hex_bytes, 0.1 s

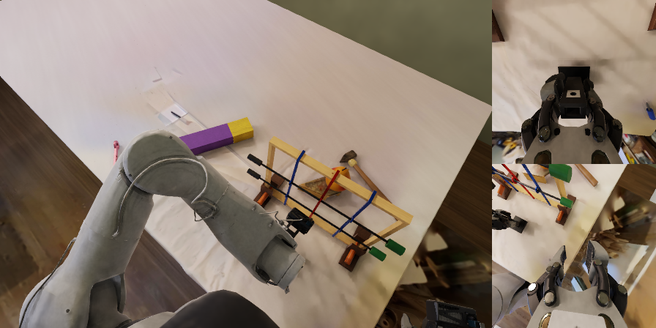R 359 656 -3, 14 70 70, 98 1 -20, 38. L 116 813 172, 22 94 26, 77 -1 -63, 30. Camera 868, 0 86 50, 100 0 0

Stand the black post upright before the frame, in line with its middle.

800800800800800800AEA8007F580880B80880DFFF
